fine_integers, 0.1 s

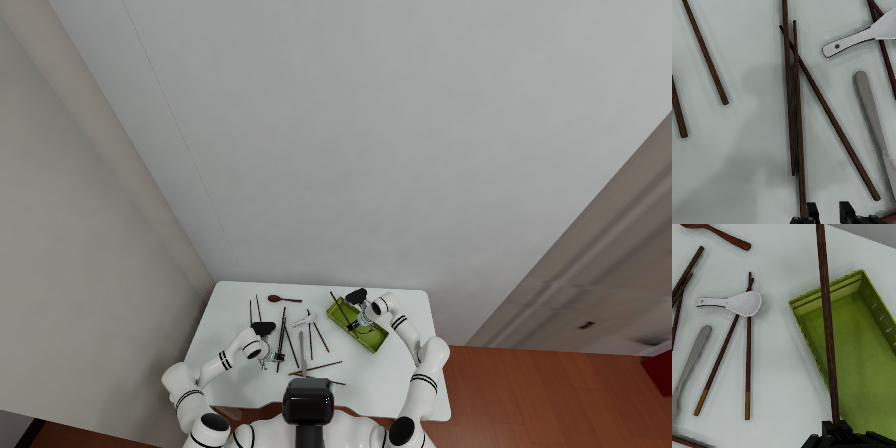R 435 -126 129, 13 29 -95, 50 -84 -19, 5. L 317 190 80, 17 -10 -98, -3 -100 9, 22. Camera -73 -64 1306, 70 1 -72, 1 -100 0
43461,-12554,12865,-27793,-7303,-3005,495,31741,19027,8020,30352,-300,2665,2156

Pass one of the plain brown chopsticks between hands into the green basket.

43991,-15246,11825,-27842,-8600,-2980,0,31201,19699,5737,30857,-354,2700,2166
